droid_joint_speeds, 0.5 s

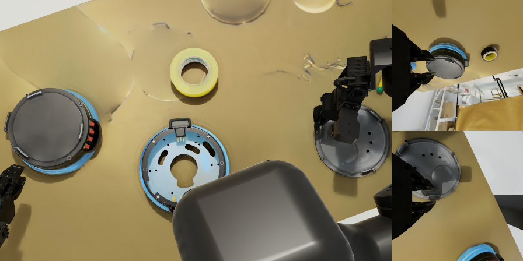R joints -7 -56 39 -74 34 -56 65, 210 -344 38, -34 22 -91, 53 85 1, 31. L joints 12 96 -48 -104 156 7 -20, 336 415 158, 65 -42 -64, 54 -35 77, 31. Camera 151 38 1180, 14 -5 -99, -33 -94 0

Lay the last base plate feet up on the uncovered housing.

[-0.03, 0.05, 0.02, 0.09, 0.07, -0.03, -0.05, 1.00, 0.00, 0.00, 0.00, 0.00, 0.00, 0.00, 0.00, 0.70]
